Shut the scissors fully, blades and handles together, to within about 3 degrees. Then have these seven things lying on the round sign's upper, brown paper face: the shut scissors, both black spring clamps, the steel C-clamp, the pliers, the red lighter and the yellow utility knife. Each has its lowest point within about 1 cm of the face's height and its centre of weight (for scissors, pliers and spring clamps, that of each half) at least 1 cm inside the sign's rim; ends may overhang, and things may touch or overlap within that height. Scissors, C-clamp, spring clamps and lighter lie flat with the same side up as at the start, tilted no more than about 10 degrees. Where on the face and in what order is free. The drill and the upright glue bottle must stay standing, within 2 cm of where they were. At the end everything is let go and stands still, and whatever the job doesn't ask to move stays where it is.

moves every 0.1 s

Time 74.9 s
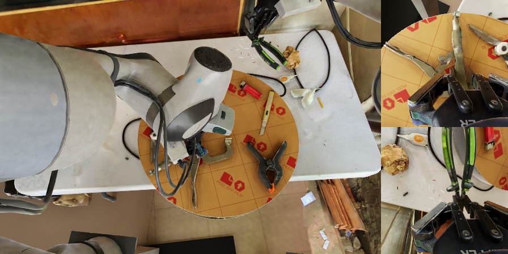C566 R544655400478597493416477451020e580566289 L487669306478597487446500584032e441528247

R492500503 L505505500
R494501503 L504503500
R497501503 L502501499
R499501502
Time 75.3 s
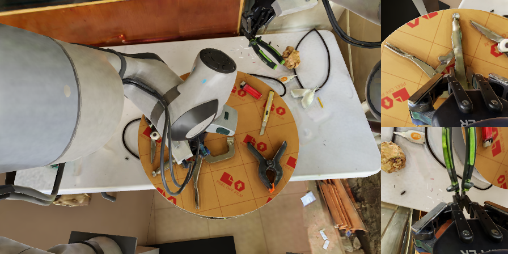C566 R542655401477597493416477451020e579567289 L489670306478597486446499584031e442529250

hold
hold
hold
R500499498
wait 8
L498499500
L498499500
L498499500
L498499500
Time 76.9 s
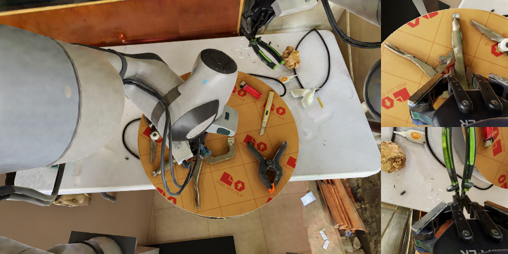C566 R542656401477597492416477451020e579568290 L489670306478597486446499584031e442529250

R500498499 L498499500
L498499500
hold
hold
